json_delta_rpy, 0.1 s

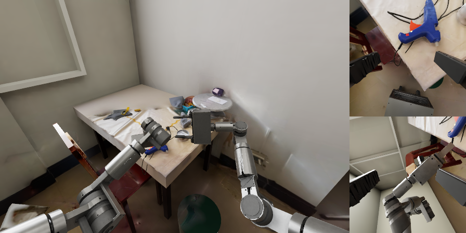R 673 -12 293, 19 97 -13, -23 -9 -97, 96. L 700 143 124, 45 11 -89, 24 -97 0, 96. Base. Camera 53 0 733, 85 0 -52, 0 -100 0

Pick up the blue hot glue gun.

{"right": {"grip": 0.99}, "base": {"forward": 4.9, "left": -0.2, "turn_left": -0.2}}
